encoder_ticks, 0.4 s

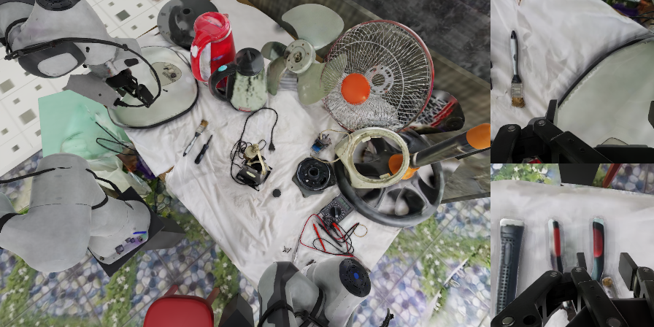R joints 7 -10 -1 -170 1 143 -1, 242 -251 52, -29 -3 -96, -8 100 0, 38. L joints 144 69 -115 -152 59 98 -32, 293 491 208, 0 0 -100, -35 94 0, 88. Camera 241 -52 875, 21 22 -95, 71 -70 0
2130,1934,2037,119,2059,3673,2042,38,3684,2835,743,317,2723,3159,1683,88

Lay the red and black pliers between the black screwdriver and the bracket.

2135,2028,2037,135,2081,3739,2042,38,3685,2835,743,317,2723,3160,1683,88
